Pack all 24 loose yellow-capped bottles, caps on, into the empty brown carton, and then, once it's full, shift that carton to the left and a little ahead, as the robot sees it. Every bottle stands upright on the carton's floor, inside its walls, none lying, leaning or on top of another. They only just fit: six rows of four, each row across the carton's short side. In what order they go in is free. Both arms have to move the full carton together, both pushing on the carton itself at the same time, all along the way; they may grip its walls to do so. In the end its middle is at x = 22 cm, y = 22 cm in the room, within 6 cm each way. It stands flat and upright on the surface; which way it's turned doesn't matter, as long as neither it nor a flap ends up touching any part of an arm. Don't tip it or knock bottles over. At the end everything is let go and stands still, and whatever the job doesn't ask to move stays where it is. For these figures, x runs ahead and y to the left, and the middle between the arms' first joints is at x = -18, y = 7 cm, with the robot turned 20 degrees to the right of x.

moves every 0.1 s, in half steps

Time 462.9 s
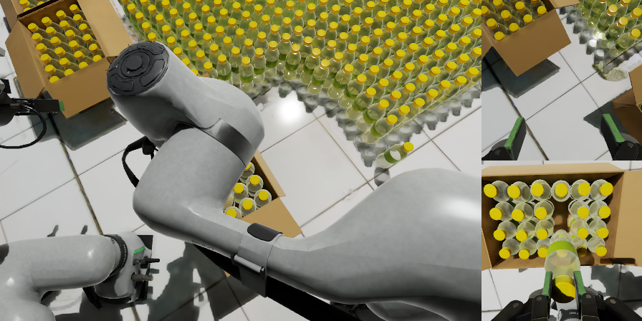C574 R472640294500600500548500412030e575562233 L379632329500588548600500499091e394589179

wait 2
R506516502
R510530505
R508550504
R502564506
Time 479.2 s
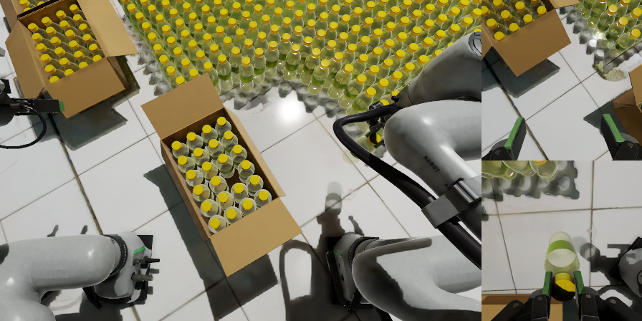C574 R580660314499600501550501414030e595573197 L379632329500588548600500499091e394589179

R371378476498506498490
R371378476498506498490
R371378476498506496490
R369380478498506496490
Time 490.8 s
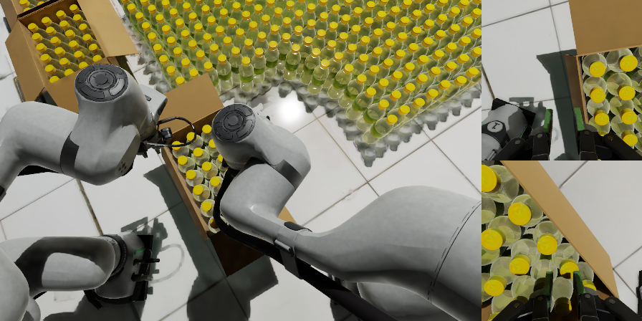C574 R501677298507600502599493489029e580562227 L435663308482598502592516537029e403575196

R542486475496442498500 L578556469476480500500
R533486478496454498500 L558544478480484499500
R533486478498456498500 L543542483482484499500
R533486480498456498500 L531540488482484499500
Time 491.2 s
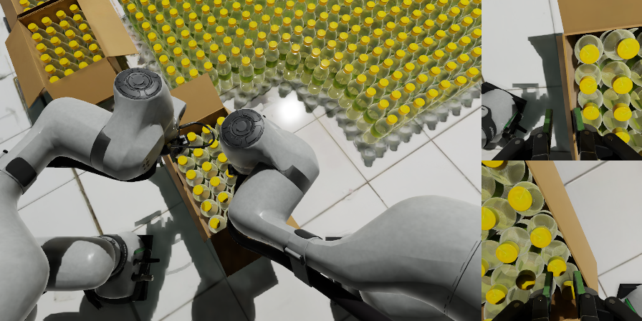C574 R505677296508600503599492511029e584562224 L442670304481598492589520541029e405571205

R533486482498460498500 L525538490484484499500
R533486482498460498500 L518536493486486499500
R531486482498460498500 L516530495488488499500
R529486482496462498500 L514526499492490499500
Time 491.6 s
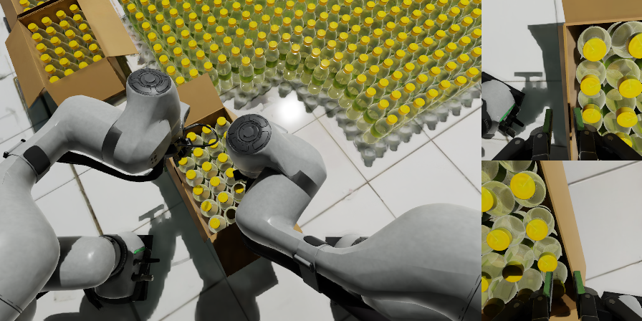C574 R508677295509599505595490529029e586563222 L443676302481597485586524545029e406568210

R527486484496468498500 L514520501494492498500
R525490484496472500500 L514514503496494498500
R525492484498474500500 L514508505
R527496484498474500500 L514504507
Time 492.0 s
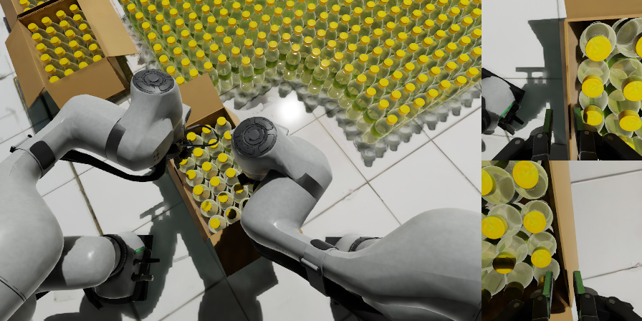C574 R511677294510599505591489540029e588563221 L443677301481596482585526545029e407567213

R523494483498476500500 L513502509
R517492487498482502500 L513500509
R511490489498488502500 L512500507
R507490490500492502500 L508502504
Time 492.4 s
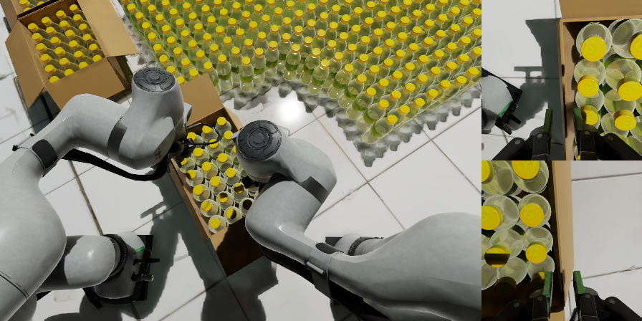C574 R513678294510599505589489545029e590563220 L444677302482597482585525546029e408567214

R504490492500492502500 L504502502
R504490492500492502500
R504490492
R504492494
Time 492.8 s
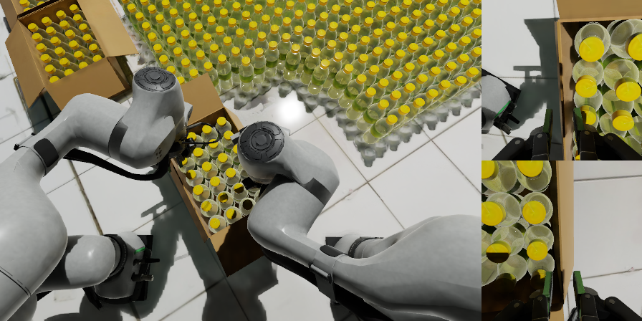C574 R513677293509599506587489548029e591564219 L445678302482597482585524547029e408567214

R504496496
R502498498
hold
hold
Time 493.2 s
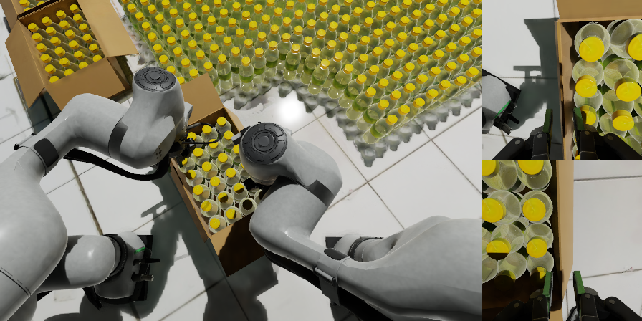C574 R513676292509599506587489548029e593564218 L445678302482597482585524547029e408567214

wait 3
R500514502 L496512496
R500530502 L494526494
R502546504 L493542490
R500554506 L489552485
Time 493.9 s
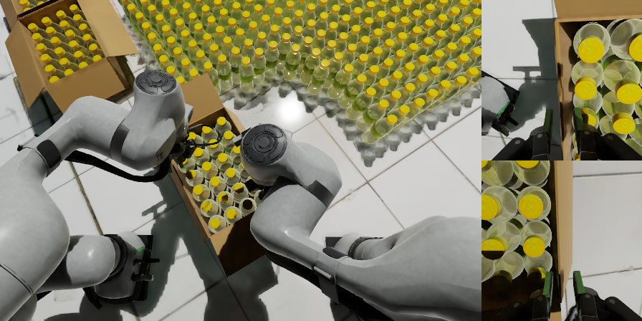C574 R514679292510599505587489548029e592564219 L445680302482597482585524547029e408567215

R497552510 L489550485
R495548510 L489544487
R495542512 L491538489
R493532512 L493530492
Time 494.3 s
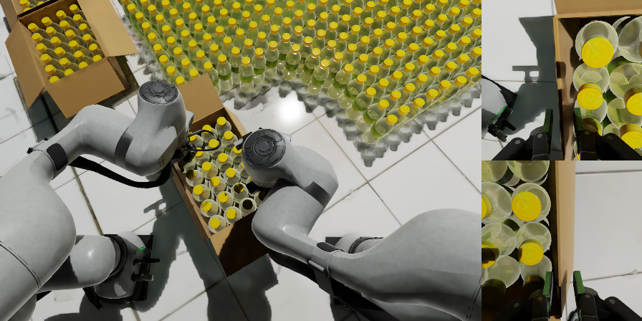C574 R515685292510599504586489549029e590563222 L444686301482597482585524547029e408566217

R493530512 L493526492
R495528512 L493524492
R495528512 L493526492
R491524509 L496520494
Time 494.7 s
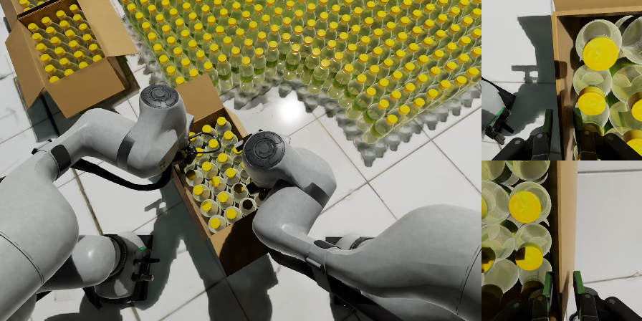C574 R515687292510599504586489550029e588563223 L444689300482597482585524547029e408566218

R488518507 L500516498
R488514507502504502494 L500510498500500500495
R488510507504504502494 L498508498500500500495
R488508507504504502495 L496506498
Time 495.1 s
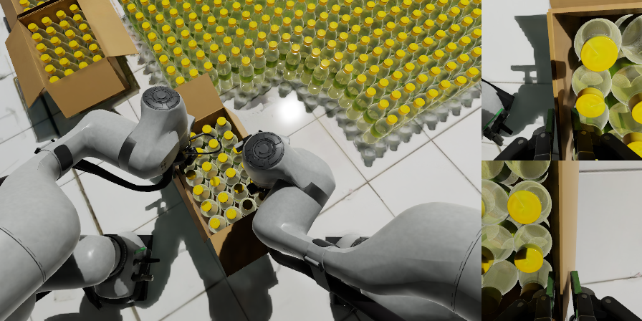C574 R515688292510599504586489550023e588562224 L444690300483597482585524547024e408566219

R487508509504504502500 L496506498
R487508509504504502500 L496506498
R487508509504504502500 L496506498
R490508507504504502500 L496504498
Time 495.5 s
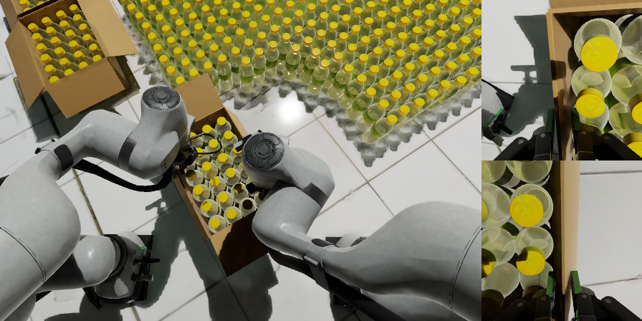C574 R514689292510599505586489549023e587562225 L444690300483597482585524547024e408566219

R494506506 L496504498
R496504504 L498502500
L498502500
R500498502500502500477 L500500500500500500476
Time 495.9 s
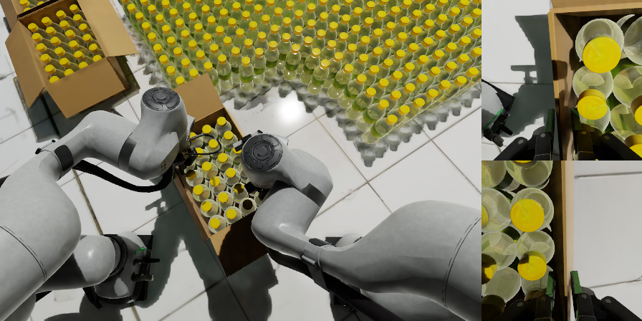C574 R513690293509599505587489548022e586562225 L444690300482597482585524547023e408566219

R500498500500500500477 L500500500500500500476
R500498500500500500479 L500500500500500500479
R498498498498500500488 L502498500502500500486
R496498496498500502490 L502498500502500500486
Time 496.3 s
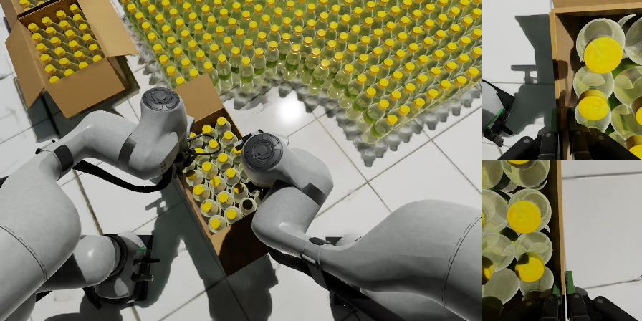C574 R514690293510599506587489548009e586562225 L444690300482597482585524547014e408566219

R496498496498500502490 L500498500502500500486
R496498496498500502490 L500498500
R496498496 L500498500
R496498496 L500498500
R496498496 L500498500
R496498496 L500498500
R496498496 L500498500
R496498496
R496498496
R496498496
R496498496
R496498496
R496498496
R496498496
R476490506502498506490 L484500503500500504490
R457484515505496510490 L468504504500500506490
R436478524507496514490 L449510507499500510490
R416474535511496521490 L433514508501500512490
R397470542512494525490 L417518509501500514490
R381462551514494529490 L403518512501500518490
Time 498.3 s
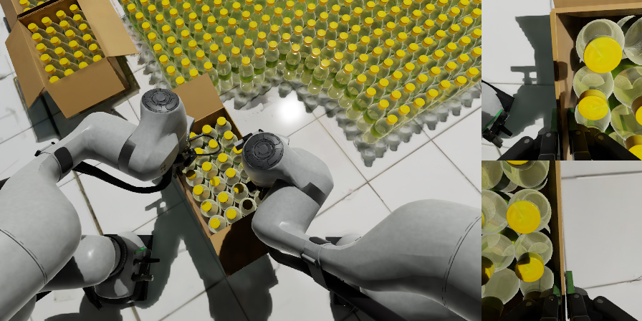C574 R514690293509599505588489547009e586562225 L443690300482597483585524547014e409566218

R377462550514494529490 L401516514501500518490
R376460552514494529490 L401514514501498518490
R379454550514494527490 L401516512499498516490
R377454550514494527490 L399520512499498516490
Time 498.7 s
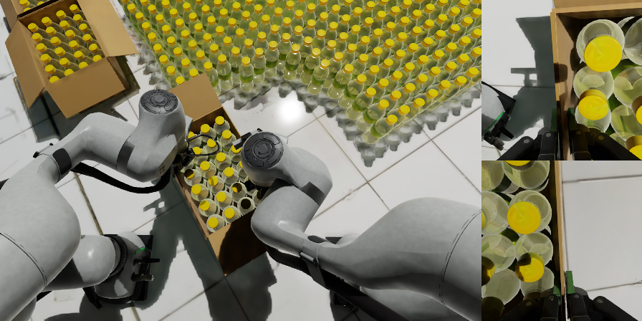C574 R512690294508600506588491547009e586562226 L442690301481597484585524547014e409566217

R379456550514494525490 L401520512499498516490
R379460550514492525491e467496540 L399522510499498516490
R374464552514492525491 L397520512499498516490
R376458552514492525491 L397524510497498514490
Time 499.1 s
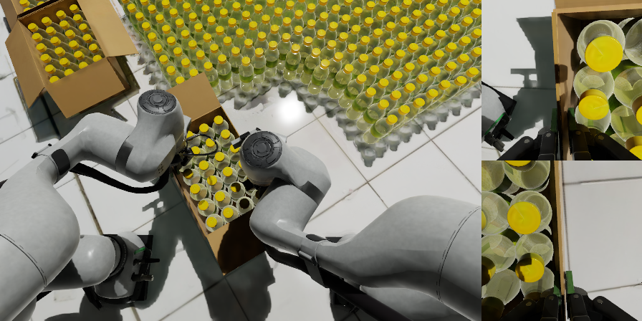C574 R511690294507600506588491547009e585562227 L441690301481597485584524548014e409566217

R374462554515492523491e463496544 L395524509497498514490
R372464556515492523491 L393522511497498514490
R372468554515492523491 L395518511497498514490e510502501
R372466554515492523491 L395514511495498514490
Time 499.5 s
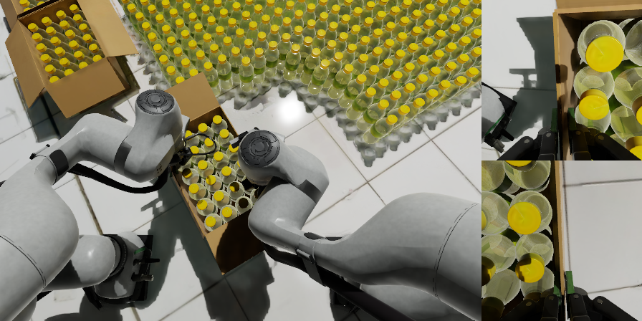C574 R510690295507600506588491548009e584562228 L440690301481597485584524549014e409567216

R370468556515492523491e457498551 L395510511495498514490
R370468556515492523491 L395510511495498514490
R374462554515494523491 L397512510495498514490e512502499
R374466554514494525491 L397516510495498514490
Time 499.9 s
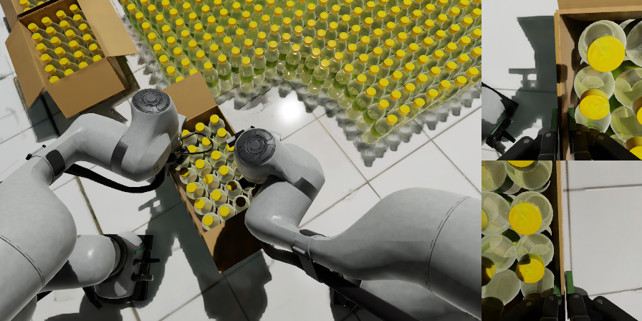C574 R508690296507600506587491549009e583562229 L438690302481597485584524549014e409567216

R379460550515494523491e466498538 L401518508495500514490
R376458552515494523491 L399516508495500514490
R379454550515494523491e468500536 L399516508495500514490e512502503
R374456552515494523491 L395518507495498514490
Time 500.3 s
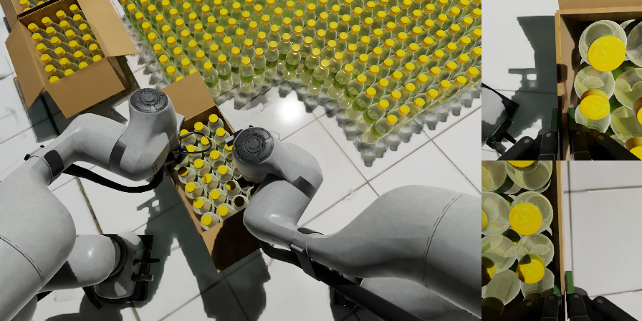C574 R507690296506600506587492549009e582562230 L437690302481597485583524550014e409567215

R376460552515494523491e463500542 L397516508495498514490
R372462554515492523491 L395514507495498514490
R374466554515492521491e459500548 L395512507495498514490
R370470556515492521491 L393510507495498514490
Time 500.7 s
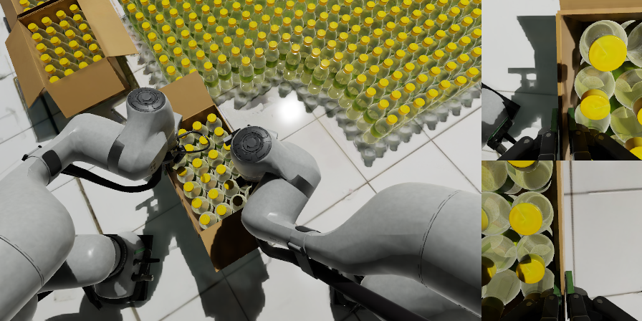C574 R506690297506600506587492549009e581562231 L436690303481597485583524550014e409567215

R374466556515492521491e457502547 L399506508493500514490
R372470556515492521491 L397504508493500514490
R376466554515494521491e459502548 L401498508493500514490
R376462554515492521491 L401500508495500514490
